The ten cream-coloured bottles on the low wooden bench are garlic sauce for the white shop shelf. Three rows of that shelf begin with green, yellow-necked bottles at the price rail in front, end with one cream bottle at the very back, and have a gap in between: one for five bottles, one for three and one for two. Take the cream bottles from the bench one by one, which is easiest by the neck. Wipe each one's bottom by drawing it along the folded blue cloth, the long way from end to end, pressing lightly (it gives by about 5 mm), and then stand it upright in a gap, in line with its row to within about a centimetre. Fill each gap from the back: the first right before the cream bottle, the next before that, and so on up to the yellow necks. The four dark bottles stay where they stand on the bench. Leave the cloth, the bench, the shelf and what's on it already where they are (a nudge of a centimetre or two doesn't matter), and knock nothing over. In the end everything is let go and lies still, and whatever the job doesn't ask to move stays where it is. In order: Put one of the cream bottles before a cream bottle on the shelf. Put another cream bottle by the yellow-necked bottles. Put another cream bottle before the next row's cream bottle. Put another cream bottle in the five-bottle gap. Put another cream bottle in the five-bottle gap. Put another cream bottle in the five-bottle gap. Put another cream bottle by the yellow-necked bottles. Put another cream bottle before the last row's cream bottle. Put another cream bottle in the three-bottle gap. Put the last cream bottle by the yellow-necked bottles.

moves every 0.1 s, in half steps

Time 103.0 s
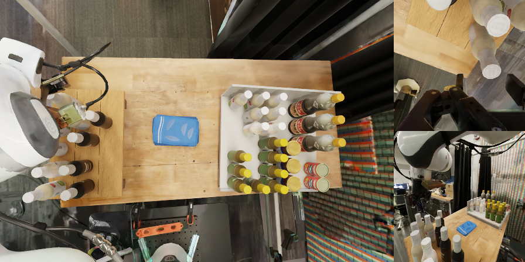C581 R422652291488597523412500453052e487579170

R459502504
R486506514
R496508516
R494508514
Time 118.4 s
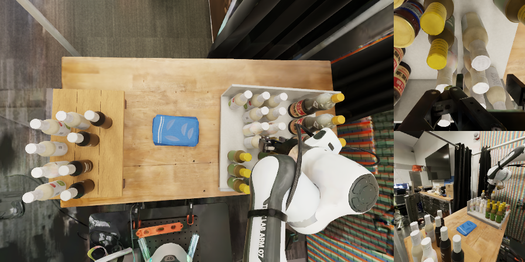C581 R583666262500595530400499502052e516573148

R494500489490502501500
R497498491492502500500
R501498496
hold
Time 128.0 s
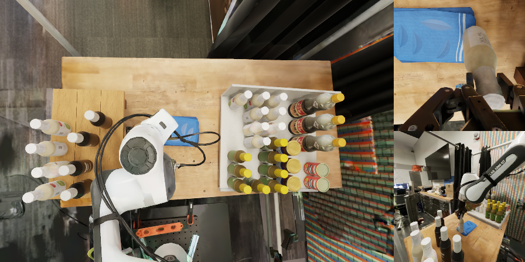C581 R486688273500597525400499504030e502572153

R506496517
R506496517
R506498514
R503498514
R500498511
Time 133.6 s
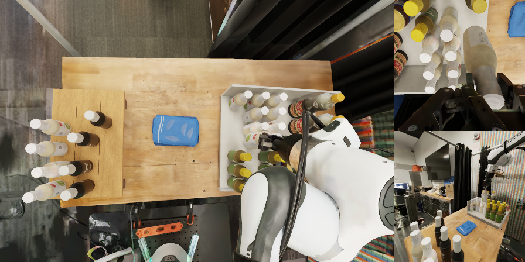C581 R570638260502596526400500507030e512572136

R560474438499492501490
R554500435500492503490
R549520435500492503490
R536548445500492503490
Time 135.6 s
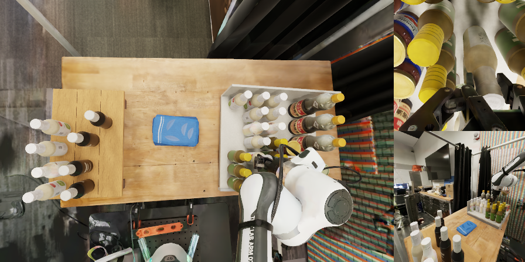C581 R582680246502597523400501504030e515572143

R496506510507498501490
R494506511508498503490
R494506511508498503490
R496506507506498503490
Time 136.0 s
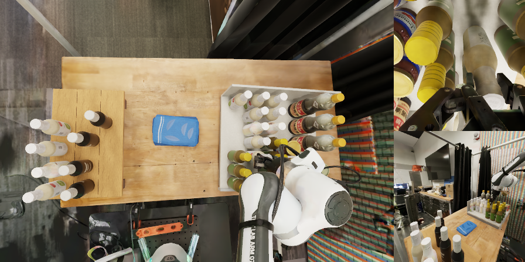C581 R582680247501597525400500504030e515572143

R497506503
R499504501
hold
R500506503
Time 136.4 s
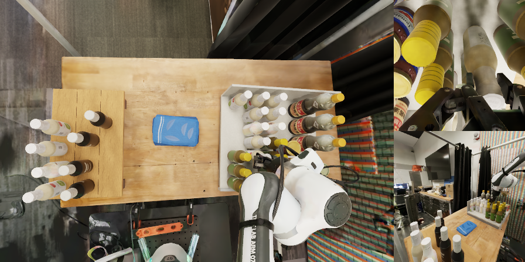C581 R582681248500596526400499503030e515572143

R501512501
R500512500
R500510500
R500504500499500499523
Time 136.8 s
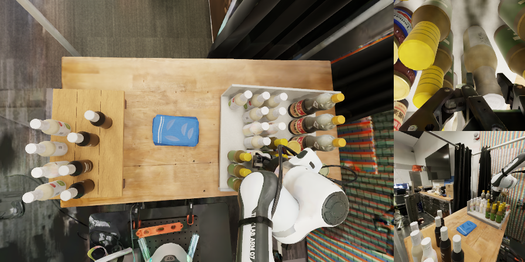C581 R582683248500597526400499503030e516572144

R500502500500500500523
R501498499500500500523
R500498497500500500516
R499480496499500501508
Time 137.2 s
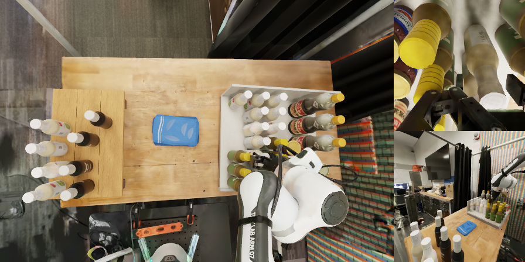C581 R582682248501596527400500503053e516572144

R499460496
R499438496
R496424493
R494418489493500501500
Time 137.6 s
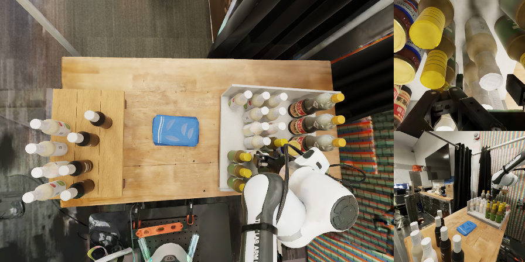C581 R582675250501596529400500502053e515572141

R494416486493502501500
R494440483492502500500
R496466482490502501500
R499488479490502501500
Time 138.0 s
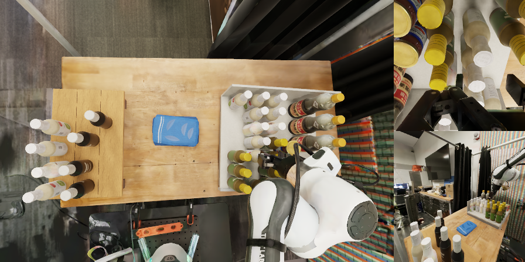C581 R582666250500595531400500502053e515572136

R500498480489504500500
R500500480489504500500
R500500480489504500500
R500498486492502500500
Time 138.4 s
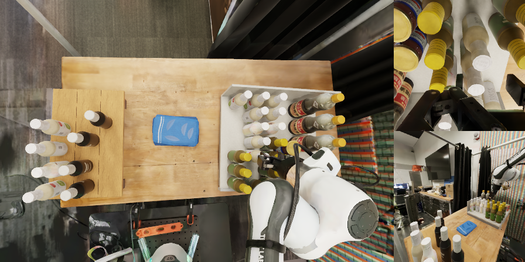C581 R582666249500596528400499502053e515572136

R503496492
R501498496
hold
hold
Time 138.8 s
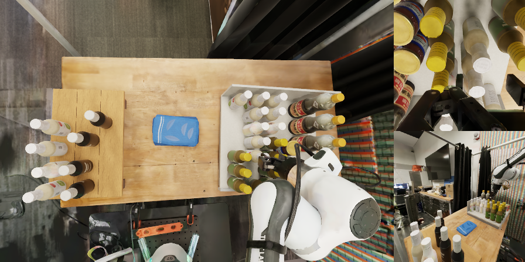C581 R582666248500597526400500503053e514572136

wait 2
R493500510e500500503
R473496530e500500511
R439488560499498499500e497500523
R396480597496496499500e494498537
R351476628494492497500e490498552
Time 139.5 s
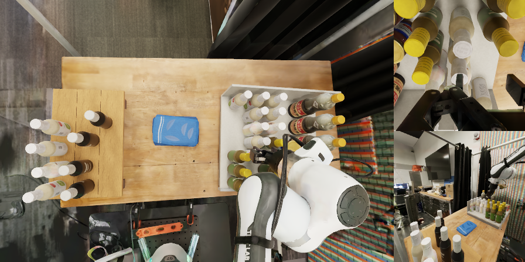C581 R572664255500597525400500502053e513572138

R307474649493492496500e485500565
R267474657494490494500e477500576
R328484613496494496500e481502561
R303484605496494496500e474502562
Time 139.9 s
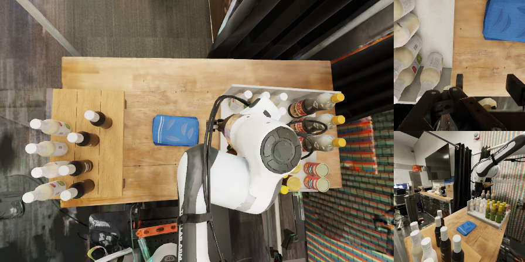C581 R539659276501597523400502496053e510572146

R270482595497494494500e467504561
R204476590499492496500e456506563
R265482566500494497500e463506551
R241486548501492499500e457508551
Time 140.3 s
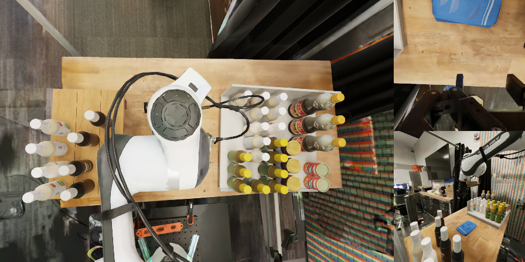C581 R499656286502597523400503492053e504572152

R230486525501494499500e452510548
R296490516e463508539
R261488497501494501500e456510538
R246490476501494504500e452512534
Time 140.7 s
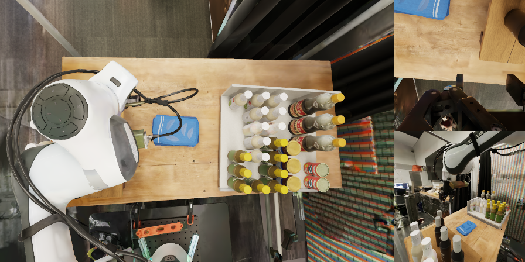C581 R463654286501597524401503489053e498573156

R223488453501492504500e445512532
R294492462500494503500e457510525
R311494453500494503500e457510522
R339494454500496503500e459510518
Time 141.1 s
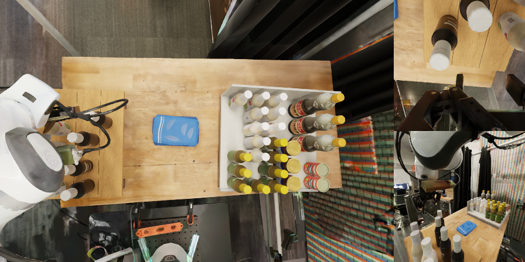C581 R428653277498597525401501485053e492574159

R353496454e462510515
R387496462501498501500e469508511
R435498483e479506510
R476500501
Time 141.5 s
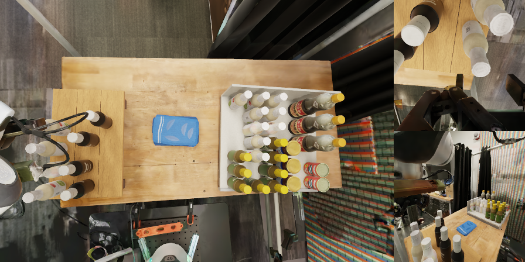C581 R411652270496597525401500484053e488575159

R497500511
R500500511
R494500508
R491500506
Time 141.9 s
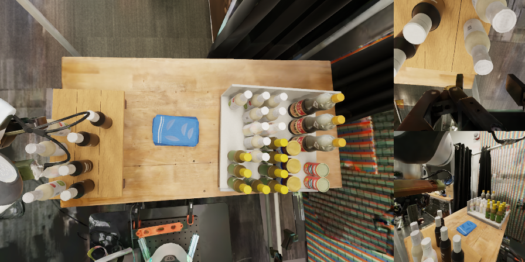C581 R412652271496597525401500485053e488575160

R491502503
R494502503
hold
hold
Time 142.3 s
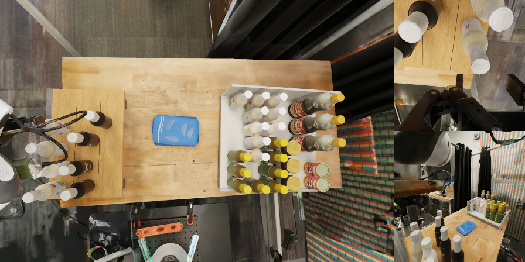C581 R411652272496597525401500485053e487575160

hold
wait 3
R501516499
R501534499
R501556499
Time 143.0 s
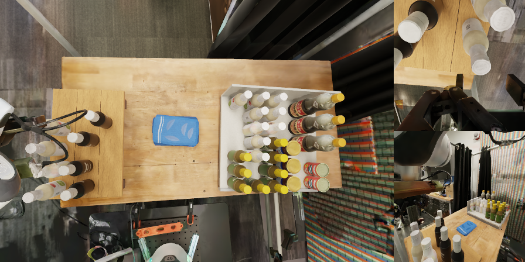C581 R411654272497597525401501485053e487576161

R501574499
R500576500
R499572501504500504500
R499554501504500504500
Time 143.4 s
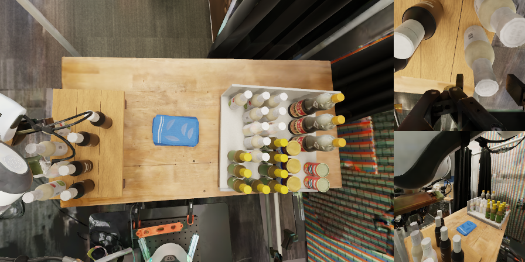C581 R411663271498597523401502484053e485577163

R500540500506500506500
R500524500506502506494
R499514499506502506494
R499508499506502506490
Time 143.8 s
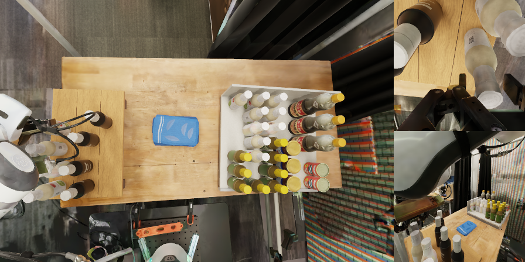C581 R411668272498597523401502483046e485577164

R499506499506502506495
R499506499506502506491
R501506499504502504495
R503502497503502503460
